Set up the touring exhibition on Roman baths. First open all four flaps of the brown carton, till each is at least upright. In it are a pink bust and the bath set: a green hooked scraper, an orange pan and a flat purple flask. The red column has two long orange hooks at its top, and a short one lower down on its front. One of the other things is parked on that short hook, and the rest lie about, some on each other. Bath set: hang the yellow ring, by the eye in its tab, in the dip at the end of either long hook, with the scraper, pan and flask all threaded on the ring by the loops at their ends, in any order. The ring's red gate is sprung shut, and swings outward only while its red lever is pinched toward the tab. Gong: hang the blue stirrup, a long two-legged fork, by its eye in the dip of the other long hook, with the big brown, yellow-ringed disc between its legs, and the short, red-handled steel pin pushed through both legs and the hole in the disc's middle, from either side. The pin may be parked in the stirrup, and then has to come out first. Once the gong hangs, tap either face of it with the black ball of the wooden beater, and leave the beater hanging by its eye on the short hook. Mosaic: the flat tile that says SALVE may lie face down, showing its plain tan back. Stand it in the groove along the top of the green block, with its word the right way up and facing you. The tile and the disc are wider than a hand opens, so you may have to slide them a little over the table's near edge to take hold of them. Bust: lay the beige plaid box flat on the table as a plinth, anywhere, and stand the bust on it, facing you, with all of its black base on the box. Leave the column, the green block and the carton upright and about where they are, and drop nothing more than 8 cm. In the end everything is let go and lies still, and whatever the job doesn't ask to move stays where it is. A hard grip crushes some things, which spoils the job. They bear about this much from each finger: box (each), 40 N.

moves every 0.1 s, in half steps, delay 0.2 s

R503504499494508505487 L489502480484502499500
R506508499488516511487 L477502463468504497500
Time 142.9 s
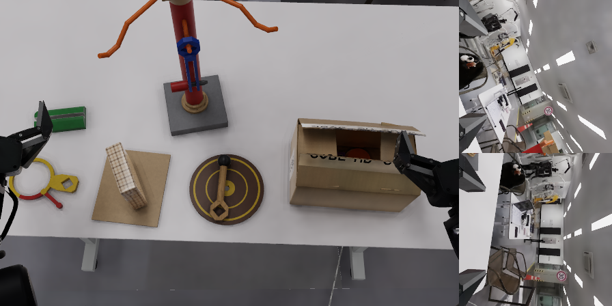C566 R576646323485504599599496515107e569652183 L418636333506477597592538503107e441655198

R502506497487518513477e505498493 L471496451464506500500e435470429
R501508496487518513484e517496492 L472496452464506500500e413462433
R493516493483514510478 L479506457462506503500
R488518492482512509485 L483508462463506501500
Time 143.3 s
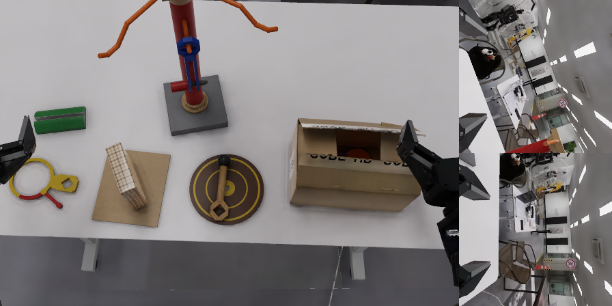C566 R577648323496512599600505503087e568652182 L414637327509499600593535492107e434651190

R486518493480512508479e511500505 L483508469464506500500e426464481
R483518493480510508486e522500510 L485510473464506500500e418462492
R475522490478504504480 L488516475463506501500
R473524489476504503486 L490516479464506500500
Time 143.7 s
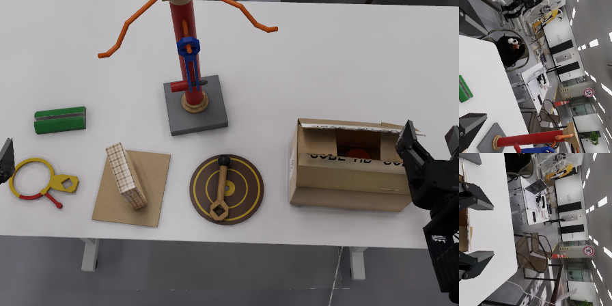C566 R576653321505527596599511492062e568652183 L410640319514527595593530478107e420644184

R471520492477502501480e511506530 L490520486464506500500
R469518496478500500486e520506538 L490522490464506500500
R472518498476498496481 L492528494464506500500
R467516499476496496487 L492534497464506500500
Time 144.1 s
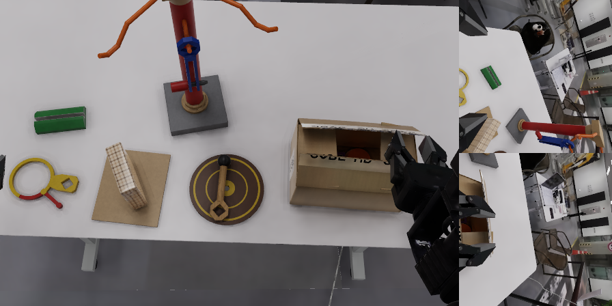C566 R571660318507544589599511487038e569653188 L408646315518552583592521467107e407639189

R468508505479496495481e500506560 L494540501465506498500
R472504505483496496487e506504555 L494538505472504498500
R484504506486496495492 L495534507477502499500
R485506504488498497487 L499530504481502499500
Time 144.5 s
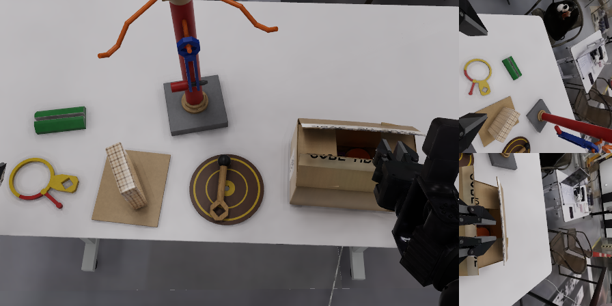C566 R564664317506559580599506488016e569655198 L407654314522572566591511459107e395633200

R487502505492498497488 L499522504486504500500
R488502504494498498500e513498523 L499518502488502499500
R489504502494498498500e519498522 L498516503489502498500
R498504503493500495500 L501516503489502498500
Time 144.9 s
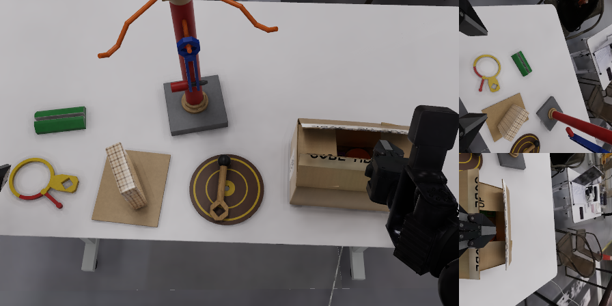C566 R561665318506565576599503490000e567655205 L406659314523579556590505457107e391630207

R493504503494498498500 L498514503491500499500
R489502502494498501500e506498519 L501514503491502499500e484480516
R494502501e517496514 L499510502493502500500e483480510
R505500503 L494504501
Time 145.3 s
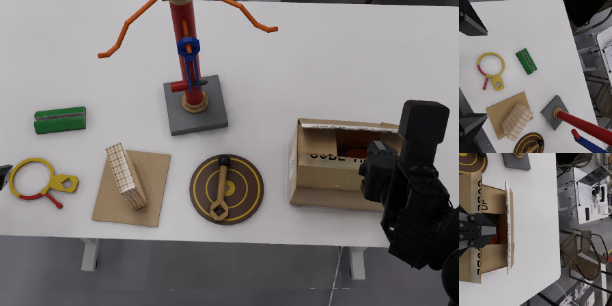C566 R559666318506569572600501491000e568655209 L406662315525583550589501455107e389628211

hold
hold
hold
hold
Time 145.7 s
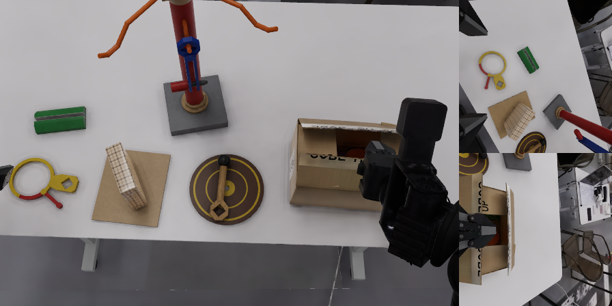C566 R559666318506569572600501491000e570654211 L406663315525584548589500455107e387625212

R506526516494500498500
R511550534488500499500
R511550534488500499500
R513542541490500500500e539486541
R515542549487500501500e546480553
R518530537491502499500
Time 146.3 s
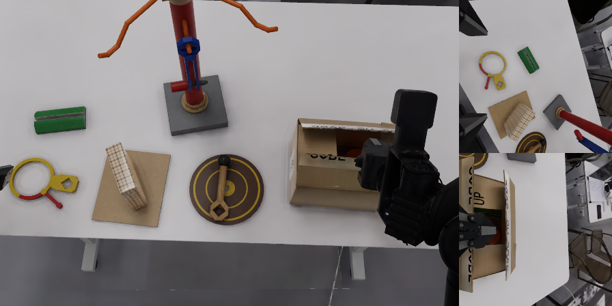C566 R561675324506574567600500491000e573653216 L406663315525584548589500455107e387625212

R514510546494500498500
R517502560493500500500
R514494546e531474550
R512500547497500501500e539470546
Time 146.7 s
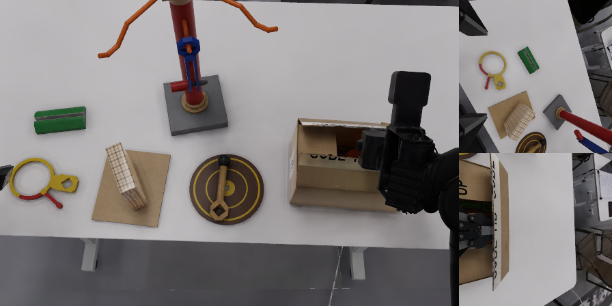C566 R564680333507579561600499490000e579649225 L406663315525584548589500455107e387625212

R517514557494498498500
R511504548
R505508549497500501500
R505522559e516462555
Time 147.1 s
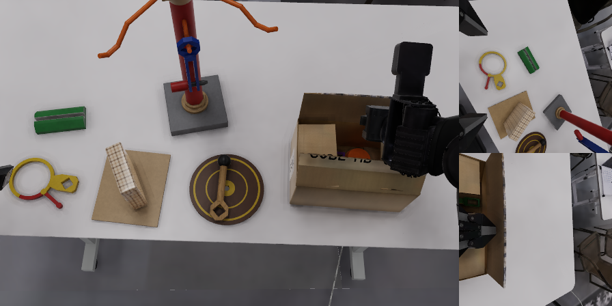C566 R567681343506581559600499491000e584644236 L406663315525584548589500455107e387625212

R504516551497500501500e517464546
R503508492
R493502447
R493506425
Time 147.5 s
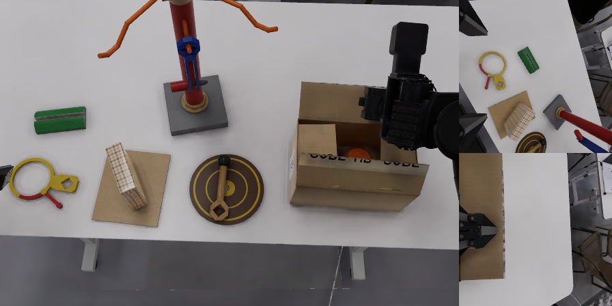C566 R568683351506582558600500490000e586640241 L406663315525584548589500455107e387625212

R494504423
R493500425
R496500449e521508461
R497498452e526504462
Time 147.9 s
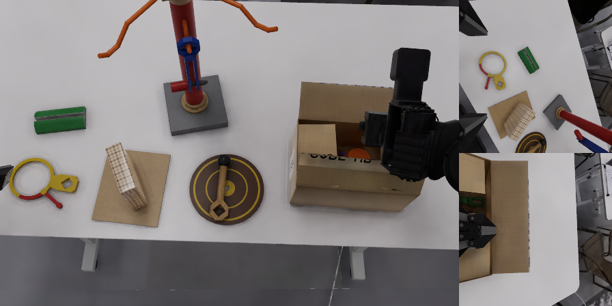C566 R566683336506582557600500491000e588644232 L406663315525584548589500455107e387625212

R498494438
R491484436
R496474446
R495468451e516500470
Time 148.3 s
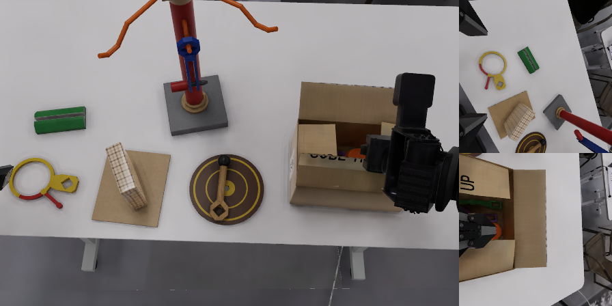C566 R565681325506582557600499491000e591646223 L406663315525584548589500455107e387625212

R494474445e522498464
R495486436
R492492429
R492510427
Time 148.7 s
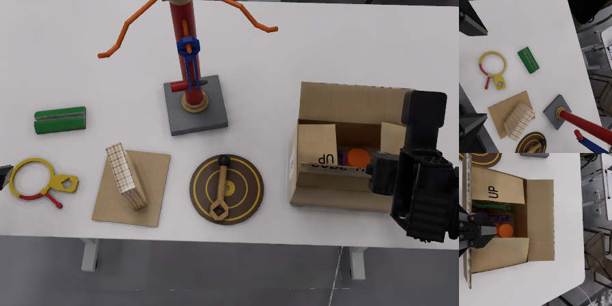C566 R564676316506582557600500490000e593647216 L406663315525584548589500455107e387625212

R492524429e515496428
R494522455e516494455
R494534462
R494548459
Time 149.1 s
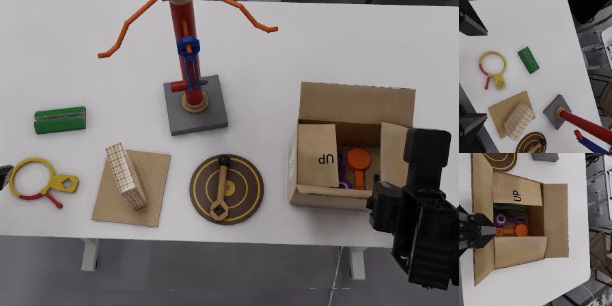C566 R563677303506582558600500490000e595647203 L406663315525584548589500455107e387625212

R493540464
R489522505496500499500
R487512544
R488506535
